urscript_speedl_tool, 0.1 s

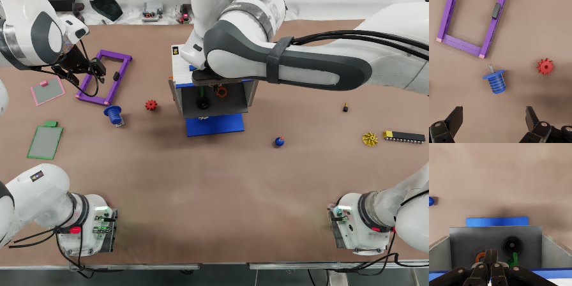R -2 582 401, 1 100 -1, -99 1 -12, 1. L -441 658 474, -2 100 0, 99 2 14, 80. Camera 935, -1 94 35, 100 1 0

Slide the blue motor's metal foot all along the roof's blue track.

speedl(in_tool([0.043, 0.004, -0.041, 0.00, 0.00, 0.00]), a=5) # right
rq_move(250) # right
speedl(in_tool([-0.010, -0.015, 0.121, -0.01, 0.01, -0.27]), a=5) # left
rq_move(19) # left
